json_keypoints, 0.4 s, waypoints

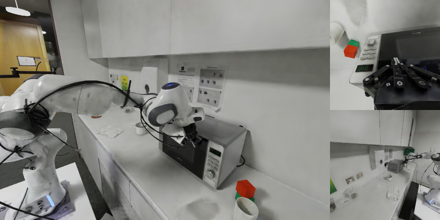R 603 -462 208, 47 -10 -88, 14 99 -3, 0. Camera 97 -789 571, 64 71 -31, 75 -66 3
{"arm": {"points": [546.2, -450.8, 312.8, 601.6, -472.2, 208.0, 604.4, -452.4, 207.4]}}

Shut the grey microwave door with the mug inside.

{"arm": {"points": [572.1, -451.4, 307.6, 630.7, -468.6, 203.9, 633.4, -448.8, 204.0]}}
